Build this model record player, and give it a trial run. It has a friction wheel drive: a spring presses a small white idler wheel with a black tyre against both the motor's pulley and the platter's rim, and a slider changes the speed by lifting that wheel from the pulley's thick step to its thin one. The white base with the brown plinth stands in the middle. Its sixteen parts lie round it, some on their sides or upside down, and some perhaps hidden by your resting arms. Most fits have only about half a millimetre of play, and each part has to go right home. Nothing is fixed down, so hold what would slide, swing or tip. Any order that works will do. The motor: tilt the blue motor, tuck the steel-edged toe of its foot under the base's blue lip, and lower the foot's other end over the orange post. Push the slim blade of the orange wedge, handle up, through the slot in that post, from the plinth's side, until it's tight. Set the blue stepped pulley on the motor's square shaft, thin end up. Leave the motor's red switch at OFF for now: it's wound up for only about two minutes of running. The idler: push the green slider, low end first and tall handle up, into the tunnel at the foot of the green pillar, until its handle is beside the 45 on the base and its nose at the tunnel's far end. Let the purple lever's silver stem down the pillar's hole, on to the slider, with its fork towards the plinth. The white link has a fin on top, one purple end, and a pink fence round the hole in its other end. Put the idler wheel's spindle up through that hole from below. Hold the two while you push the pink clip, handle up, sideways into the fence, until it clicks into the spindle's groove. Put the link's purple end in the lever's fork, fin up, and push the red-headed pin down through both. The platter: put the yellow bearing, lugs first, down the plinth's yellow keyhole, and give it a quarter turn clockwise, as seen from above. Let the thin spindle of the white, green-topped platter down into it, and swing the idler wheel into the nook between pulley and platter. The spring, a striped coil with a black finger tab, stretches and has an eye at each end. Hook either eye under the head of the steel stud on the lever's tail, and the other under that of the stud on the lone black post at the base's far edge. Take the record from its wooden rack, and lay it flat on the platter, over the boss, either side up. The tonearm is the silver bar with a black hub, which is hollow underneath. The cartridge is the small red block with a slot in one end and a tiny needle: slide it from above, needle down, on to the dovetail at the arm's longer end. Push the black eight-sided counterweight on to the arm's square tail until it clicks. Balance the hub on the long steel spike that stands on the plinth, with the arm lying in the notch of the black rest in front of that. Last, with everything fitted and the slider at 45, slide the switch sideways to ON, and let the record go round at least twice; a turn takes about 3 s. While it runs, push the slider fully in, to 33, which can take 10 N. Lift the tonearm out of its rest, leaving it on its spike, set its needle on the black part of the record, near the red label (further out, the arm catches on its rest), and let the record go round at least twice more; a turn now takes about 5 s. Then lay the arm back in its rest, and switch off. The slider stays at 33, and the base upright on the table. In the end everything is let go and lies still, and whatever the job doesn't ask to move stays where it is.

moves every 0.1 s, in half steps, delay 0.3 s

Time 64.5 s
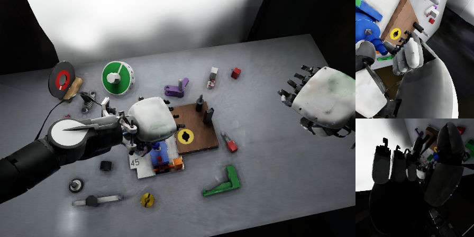C565 R568613309469595505567526430034 L488637298529586458582500557017

L504510499
L505514497
L503510496
L498508498
L498504500
L498504498
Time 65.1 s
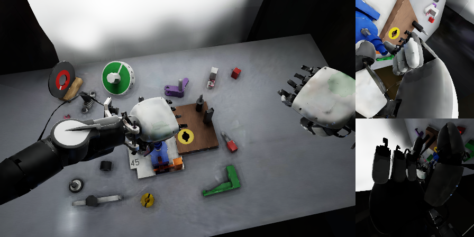C565 R568613309469595505567526430034 L489637298529586459582499557017

L498504498
L498504500
hold
hold
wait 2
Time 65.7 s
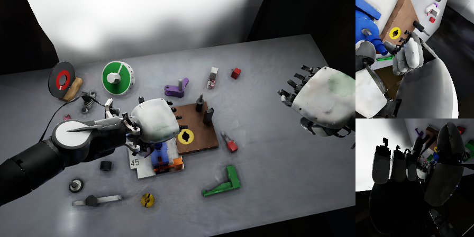C565 R568613309469595505567526430034 L489638298529586459582500557017

L498502502
L496504501
L496502501
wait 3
L502502498
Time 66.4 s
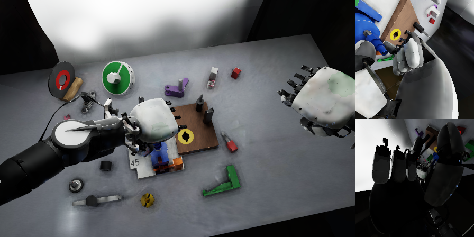C565 R568613309469595505567526430034 L489638298529586459582500557017

L503504496
L503506496
L500508500
L500510500
L500510500
L498514498
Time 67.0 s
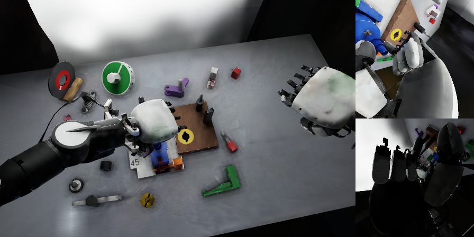C565 R568613309469595505567526430034 L489639298529586459582500557017

L498516500
L500514500
L498514500
L500514498
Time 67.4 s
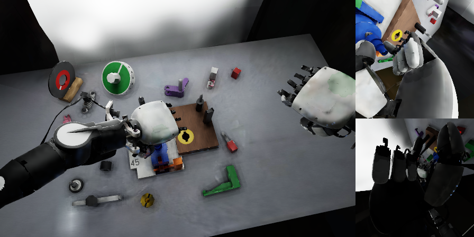C565 R568613309469595505567526430034 L489641298529586459582499557017

L500514498
L500500500
L500500500
hold
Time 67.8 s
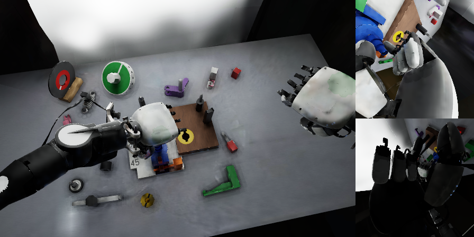C565 R568613309469595505567526430034 L489643298529586459583499556017

hold
L500502500
L500506500
L500508500
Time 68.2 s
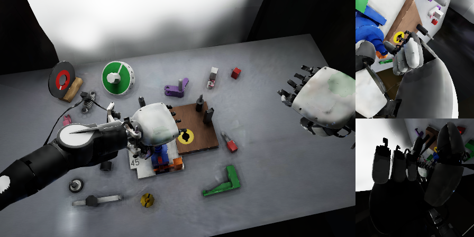C565 R568613309469595505567526430034 L489643298529586459583500556017

L500510500
L500512498
L502512498
L500514498
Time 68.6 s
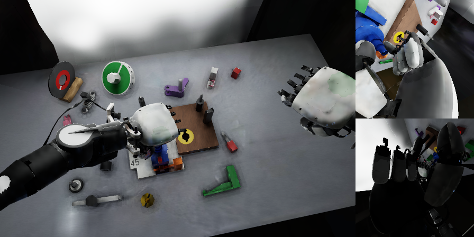C565 R568613309469595505567526430034 L489643298529586459583499556017

L500512498
L500500500500500500490
hold
hold
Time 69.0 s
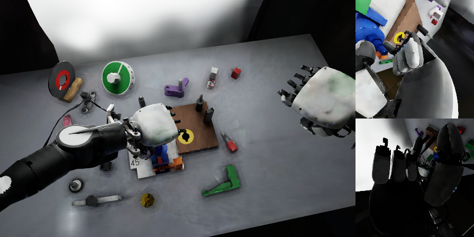C565 R568613309469595505567526430034 L489644298530586459582498557017

hold
L500502500500500500515
L500502500500500500515
L500502500500500500511
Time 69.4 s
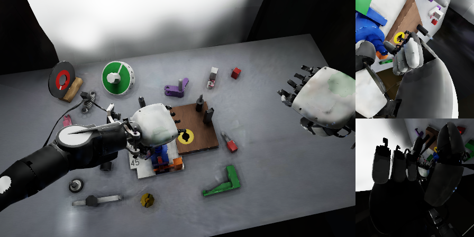C565 R568613309469595505567526430034 L489644298530586459582498557017

L500502500500500500506
L498500500500500500505
hold
hold
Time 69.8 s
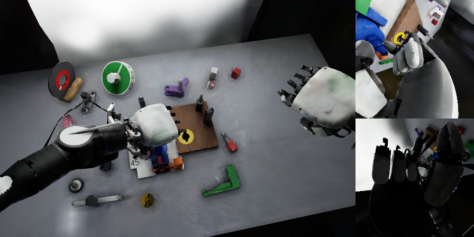C565 R568613309469595505567526430034 L489644298530586459582499557020

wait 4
L502480500
L502460500
L523448497502506498505
L544446492501510496505
L567466484497514495507
L582482478497518493506
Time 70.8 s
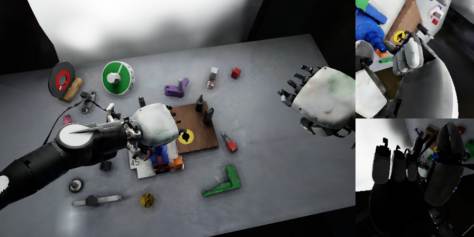C565 R568613309469595505567526430034 L489643297529586457583500556021

L587494475495520493505
L585500473495520495507
L585502474495518495506
L585502476495518495506
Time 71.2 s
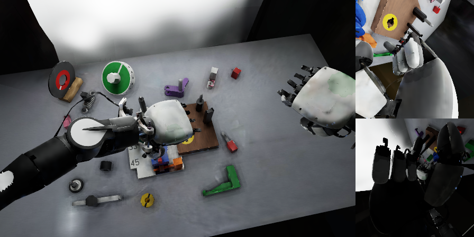C565 R568613309469595505567526430034 L497636296528585455586500552023

L555500486496512497505
L555504486496512497505
L564512481494514497505
L566514482494514497505
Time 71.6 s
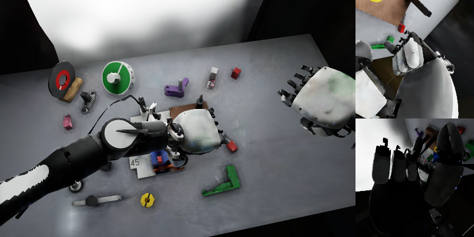C565 R568613309469595505567526430034 L512637290524582448591499541026

L555510482496514497500
L543516484496512497500
L532522489496510497500
L524526491496508499500
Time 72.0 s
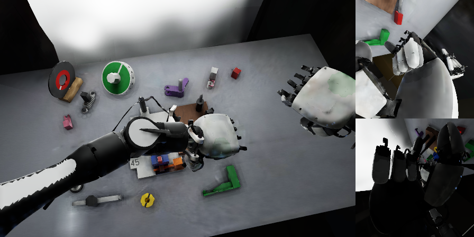C565 R568613309469595505567526430034 L523639287521579443594499533027

L519524493496506499500
L517518496
L517514495498504500500
L515512494498506500500
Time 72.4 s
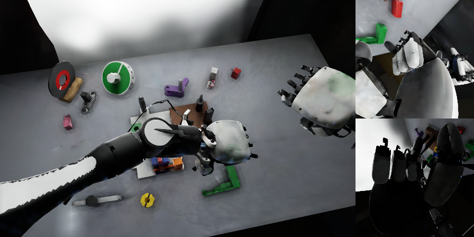C565 R568613309469595505567526430034 L528642285518578440596498527027

L513512494
L513512496498504500500
L511510496
L509506497
